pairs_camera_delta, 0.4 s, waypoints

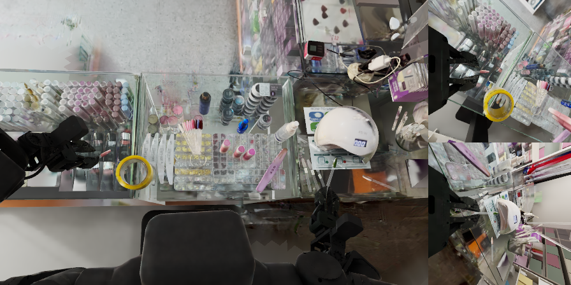R 371 156 851, 32 -63 71, 91 42 -4, 8. L -375 38 807, 20 6 98, 55 82 -16, 23. Camera 860, 9 -25 -96

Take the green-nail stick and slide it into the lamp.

R: position x=+23 y=-55 z=+24 rotation rx=-0.2 ry=-0.5 rz=+0.7 grip=-8 | L: position x=-1 y=+1 z=+2 rotation rx=+0.0 ry=+0.0 rz=-0.1 grip=-1
